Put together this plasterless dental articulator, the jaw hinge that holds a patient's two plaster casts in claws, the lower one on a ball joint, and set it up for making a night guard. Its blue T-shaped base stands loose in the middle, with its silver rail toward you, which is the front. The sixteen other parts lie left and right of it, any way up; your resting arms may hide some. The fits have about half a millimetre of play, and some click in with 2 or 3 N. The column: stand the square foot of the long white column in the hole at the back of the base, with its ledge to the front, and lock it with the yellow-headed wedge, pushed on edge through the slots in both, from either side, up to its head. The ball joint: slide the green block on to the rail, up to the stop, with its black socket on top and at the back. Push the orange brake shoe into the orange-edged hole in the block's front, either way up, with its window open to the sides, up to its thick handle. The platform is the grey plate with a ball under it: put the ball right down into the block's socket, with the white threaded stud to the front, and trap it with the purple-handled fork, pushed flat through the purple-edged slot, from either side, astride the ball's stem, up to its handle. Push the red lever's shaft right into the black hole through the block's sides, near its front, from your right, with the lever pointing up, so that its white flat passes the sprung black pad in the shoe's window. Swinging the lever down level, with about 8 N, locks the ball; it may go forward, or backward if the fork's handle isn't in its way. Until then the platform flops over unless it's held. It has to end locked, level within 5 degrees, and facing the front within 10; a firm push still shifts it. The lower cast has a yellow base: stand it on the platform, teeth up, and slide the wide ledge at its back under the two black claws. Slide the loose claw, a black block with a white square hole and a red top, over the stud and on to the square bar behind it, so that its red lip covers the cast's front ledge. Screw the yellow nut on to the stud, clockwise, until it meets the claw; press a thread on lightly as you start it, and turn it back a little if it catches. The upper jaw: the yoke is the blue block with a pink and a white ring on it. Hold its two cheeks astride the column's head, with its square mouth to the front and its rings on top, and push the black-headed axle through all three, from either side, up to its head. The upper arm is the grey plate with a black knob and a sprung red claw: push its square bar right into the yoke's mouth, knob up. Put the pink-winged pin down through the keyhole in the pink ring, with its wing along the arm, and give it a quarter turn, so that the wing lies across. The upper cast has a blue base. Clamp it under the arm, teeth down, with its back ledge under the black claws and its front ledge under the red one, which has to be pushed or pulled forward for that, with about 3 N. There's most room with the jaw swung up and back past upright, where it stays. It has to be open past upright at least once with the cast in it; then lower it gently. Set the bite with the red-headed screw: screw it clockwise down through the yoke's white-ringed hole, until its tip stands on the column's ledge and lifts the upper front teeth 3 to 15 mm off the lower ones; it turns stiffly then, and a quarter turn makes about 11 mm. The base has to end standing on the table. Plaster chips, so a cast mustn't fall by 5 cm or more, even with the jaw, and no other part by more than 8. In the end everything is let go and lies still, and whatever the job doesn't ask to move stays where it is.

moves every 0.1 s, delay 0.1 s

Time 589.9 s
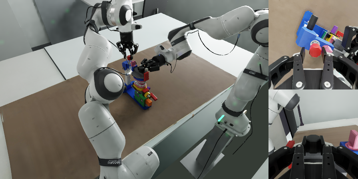C545 R509646440419501442442513581029e648576430 L492643465506599488593490465043e470611362

L505497501497447504500
L506497501499470501500
L507497501500486499500
L508497502501493498500
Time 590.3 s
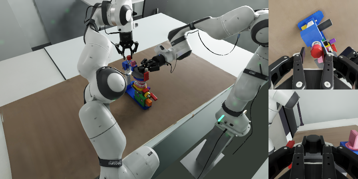C545 R509646440419501442442513580029e648576430 L491643464506599488599496514043e471609362

L508498501500495498500
L509498501500496498500
L507498501500498498500
L506498501
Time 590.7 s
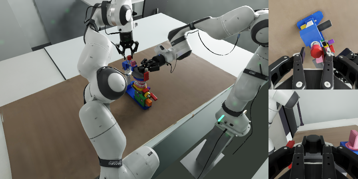C545 R509646440419501442442513580029e648576430 L492643465508599488598495519043e471609361

L504498501
L502499501
hold
hold
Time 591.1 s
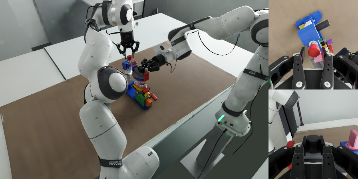C545 R509646440419501442442513580029e648576430 L493643465508599488598494519043e471608361

hold
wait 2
L500499501500500500460
L500499501500500500460
L500500500500500500460
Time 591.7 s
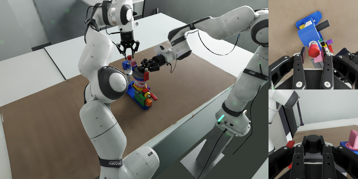C545 R509646440419501442442513580029e648576430 L493642465508599489598494519034e472608361

L500500500500500500473
L500501499500500500474
L500501499500500500474
L500501499
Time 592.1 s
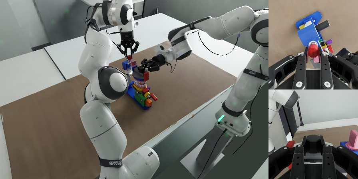C545 R509646440419501442442513580029e648576430 L493642465508599489598494519026e472608361

L500501499
L500501499
L500501499
L500501499
L500501499
L500501499
L500501499
L500501500
L500500500
L500501500502522498490
L500501500504544495490
L499502500505563493490
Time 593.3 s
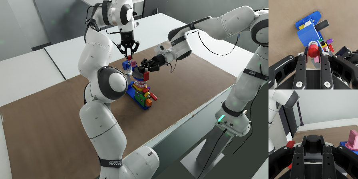C545 R509646440419501441442513580029e648576430 L494642465508599489599493509026e471609361

L498502502506571493490
L499503502506574493490
L499503502506574493490
L498503502506575494490
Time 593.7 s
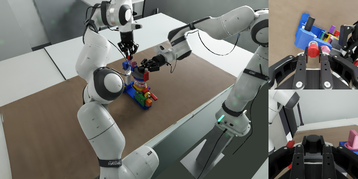C545 R509646440419501442442513580029e648576430 L493642465509599489586487451026e469609361

L498503502506575493490
L498503502506575493490
L498503502506575493490
L498503502506575493490
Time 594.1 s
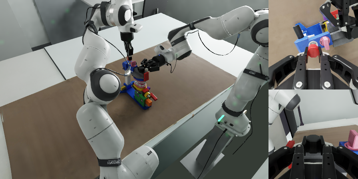C545 R509646440419501442442513581029e648576430 L493643465508599489526488404026e468611362

L498503502506575493490
L498503502504553495490
L498503502502531498490
L498503502500515499490
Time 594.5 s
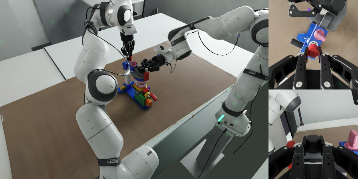C545 R509646440419501442442513581029e648576430 L494643466508599490452495412026e467613363

L498502502500508500490
L498502502500505501490
L498502502499504501490
L498502502
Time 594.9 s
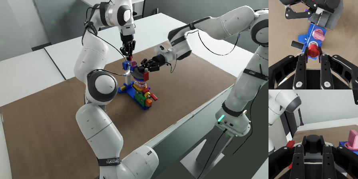C545 R509646440419501442442513581029e648576430 L494643466507599490445496416026e467614363

L499502502
L498502502
L498502502
L498502502
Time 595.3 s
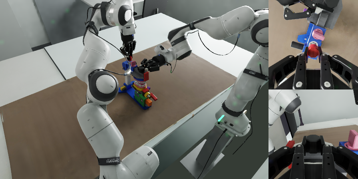C545 R509646440419501442442513581029e648576430 L494643466506599489444495418026e468614364

L498502501
L499502501
hold
hold
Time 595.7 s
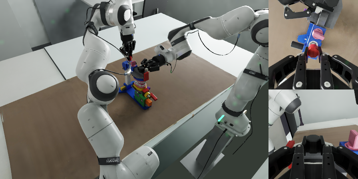C545 R509646440419501442442513581029e648576430 L493643466507599489444495417026e468615365

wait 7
L500502501500500500519
L500502501500500500519
L500502501500500500519
L501500500501500500512
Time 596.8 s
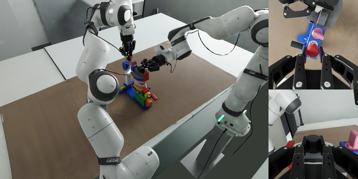C545 R509646440419501442442513581029e648576430 L493644466506599489444494417039e468615365

L503495500
L502492500
L502492499
L500494498
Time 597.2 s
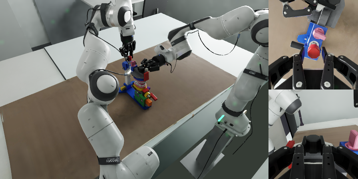C545 R509646440419501442442513581029e648576430 L493645467507599489444495418045e468615365

L498496498
L497497498
L497499498
L499499498
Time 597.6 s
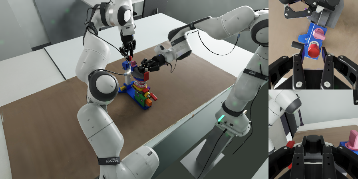C545 R509646440419501442442513581029e648576430 L494644467507599490443496418045e468615365

hold
hold
hold
R501502499
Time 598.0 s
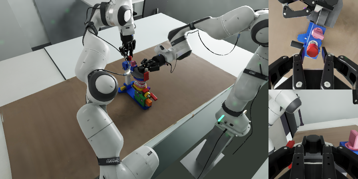C545 R509646440419501442442513581029e648576430 L493644466506599490443495418045e467614364

R502503498502500501490
R502504497
R503505497503500502490
R503506497504500502490
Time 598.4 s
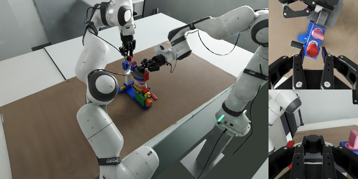C545 R509646440419501442442513581029e648576430 L493644466506599490444495417045e467614364

R503507496504500503490
R503508496504500503490
R503508496504500503490
R503507496503500502490
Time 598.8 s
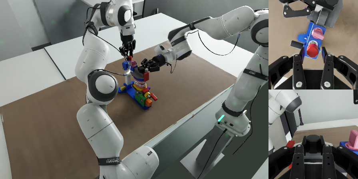C545 R509646440419501442442511581029e648576430 L493644466506599490444495417045e467614364

R502506497503501502490
R502505497502501502490
R502505497
R502505497502501502514
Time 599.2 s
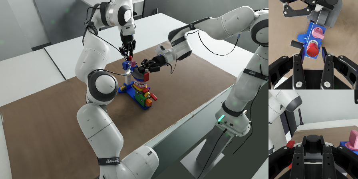C545 R510647440419501441442510581029e648576430 L493644466506599490444495417045e467614364

R501504498502501501514
R501503498501501501514
R501502499501500500510
R502504499
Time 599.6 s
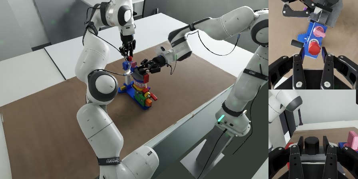C545 R510647440419500442442508581043e648576429 L493644466506599490444495417045e467614364

R502504499
R502504499
R502503499
R501503499
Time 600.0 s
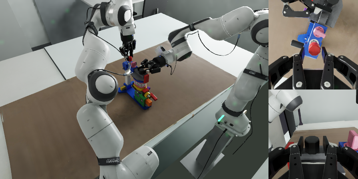C545 R510648440419500442442508581043e648576429 L493644466506599490444495417045e467614364

hold
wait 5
R506501504 L499495501
R512501508 L499489502
R522500517 L500482501
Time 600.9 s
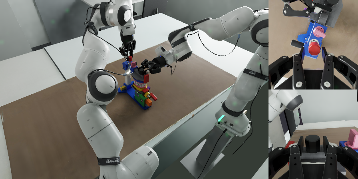C545 R510648439419501442442508581043e648576429 L493643466506599490444495417045e467614364

R532498525 L502478499
R538487528 L502478491
R540478528 L501479485499502502500
R534475522 L499484483499503502500
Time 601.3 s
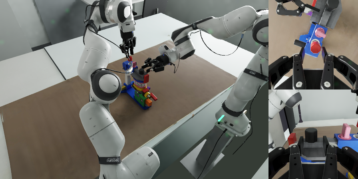C545 R516649445419503442442506581043e650576429 L494639467509599491446497416045e471614365

R527470514497500499500 L490487473499502502500
R520468508497500499500 L482491463499502502500
R515469504497499499500 L477495459499501503500
R515468504497499499500 L470499456499501503500
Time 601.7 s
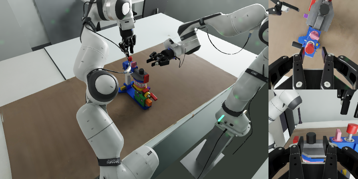C545 R524641451418502443443505582043e658575426 L493633461510599490445497417045e466611361

R515467506496499499500 L468503457499501504500
R514470507496499499500 L473505463500501504500
R514468508496499499500 L474506464500501503500
R513469508497499498500 L477506466500501503500
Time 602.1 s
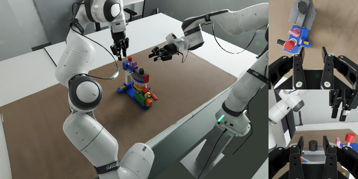C545 R527633452418502443443505582043e662575422 L483632449509599489445496417045e454608350

R512469508497499498500 L479506468
R509476507497499499500 L486506477
R507483506497499499500 L490507480
R504491504497499499500 L492507483
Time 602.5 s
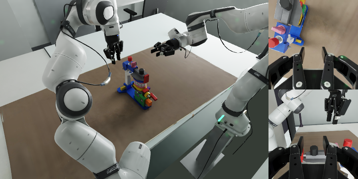C545 R529626453418502443443505582043e666575419 L476632442507599489445495417045e447607343

R503495504497499498500 L493507484
R503495504497499498500 L494506486
R503495504497499498500 L495505487
R502495504 L496505489
